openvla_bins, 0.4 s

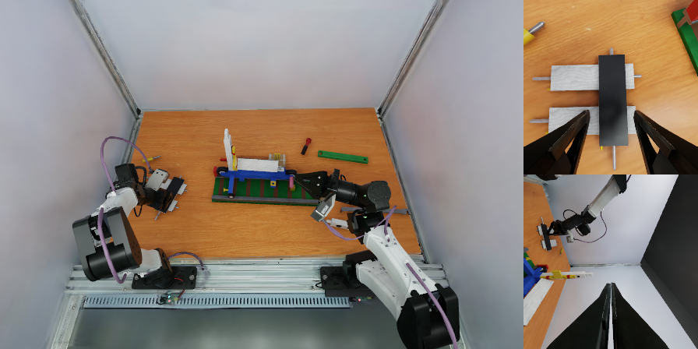R 99 11 712, -96 -28 -4, 16 -42 -89, 0. L -364 76 1000, 18 5 98, 93 32 -18, 59. Camera 944, 0 -52 -85

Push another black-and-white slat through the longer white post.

128 128 128 128 128 128 0 128 127 132 128 125 128 195
